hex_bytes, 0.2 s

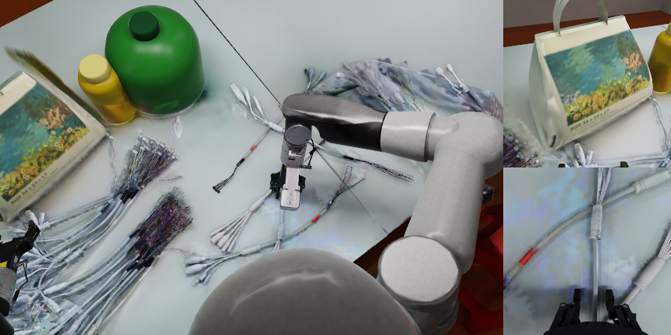R 89 1069 319, -6 93 -37, -99 -2 11, 32. L -524 922 187, -27 58 77, 94 0 33, 69. Camera 1091, 0 94 35, 100 0 0

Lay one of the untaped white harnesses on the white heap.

7FD80784680080080098F800800800800800800000
